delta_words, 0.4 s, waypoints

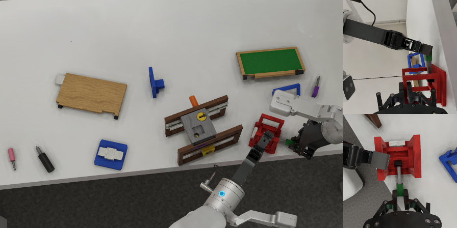R 282 1031 360, -31 94 12, 35 -1 94, 11. L 210 993 360, 59 0 81, 0 100 0, 6. Camera 1060, 0 92 39, 100 0 0

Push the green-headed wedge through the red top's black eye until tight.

R left 1 down 1 near 1 cw 1 close 11 L down 1 tipaway 0 close 6
